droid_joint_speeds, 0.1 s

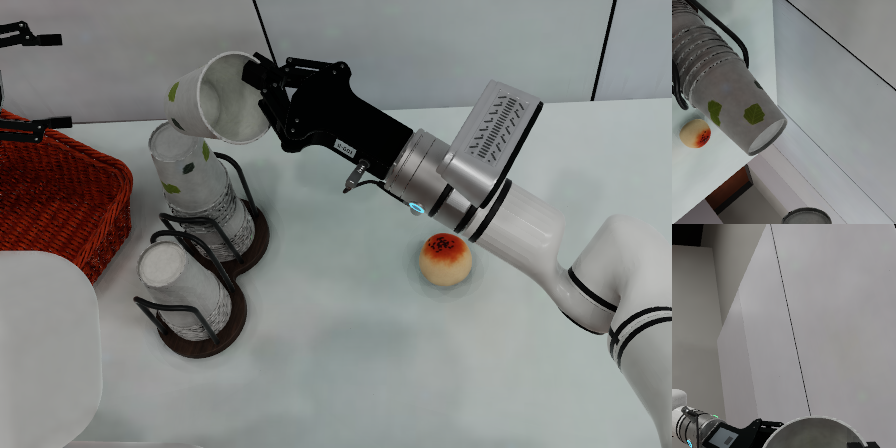R joints 20 103 -120 -56 -7 -66 54, 401 -32 339, 43 84 32, 90 -40 -16, 3. L joints -24 -62 114 73 29 63 -224, 400 149 338, 30 -89 -35, 75 -1 67, 62. Camera 5 -195 806, 47 16 -87, 7 -99 -15

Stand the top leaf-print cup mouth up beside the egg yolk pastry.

[0.20, -0.26, -0.11, 0.63, -0.15, -0.50, 0.04, 1.00, 0.03, -0.18, -0.27, -0.05, 0.30, 0.14, 1.22, 0.00]
